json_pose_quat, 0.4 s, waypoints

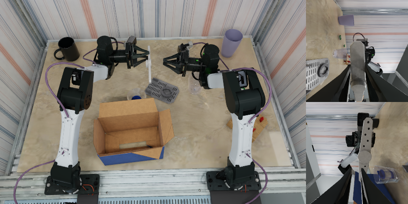R 450 -63 183, 14 99 1, 2 1 -100, 19. L 506 16 161, 2 -100 -1, 2 -1 100, 29. Camera -169 -2 936, 50 0 -87, -2 -100 -1
{"right": {"position": [0.450, -0.063, 0.183], "rotation": [0.709, -0.701, 0.043, -0.056], "gripper": 0.019}, "left": {"position": [0.506, 0.016, 0.161], "rotation": [0.705, 0.709, 0.013, -0.001], "gripper": 0.029}}

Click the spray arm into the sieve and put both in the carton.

{"right": {"position": [0.450, -0.067, 0.163], "rotation": [0.707, -0.704, 0.047, -0.049], "gripper": 0.020}, "left": {"position": [0.507, 0.016, 0.163], "rotation": [0.705, 0.709, 0.007, 0.007], "gripper": 0.014}}
